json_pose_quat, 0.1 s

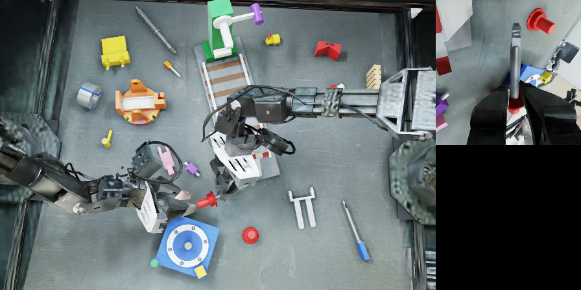R -66 -1 73, -66 6 -75, -71 -40 58, 10. L -86 65 83, 10 -86 -50, 70 41 -58, 29. Camera -184 7 948, 25 1 -97, 5 -100 1
{"right": {"position": [-0.066, -0.001, 0.073], "rotation": [0.167, 0.777, -0.522, -0.310], "gripper": 0.010}, "left": {"position": [-0.086, 0.065, 0.083], "rotation": [0.229, 0.309, 0.809, -0.444], "gripper": 0.029}}

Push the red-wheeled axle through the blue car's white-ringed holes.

{"right": {"gripper": 0.000}, "left": {"position": [-0.083, 0.059, 0.072], "rotation": [0.233, 0.313, 0.811, -0.437], "gripper": 0.030}}
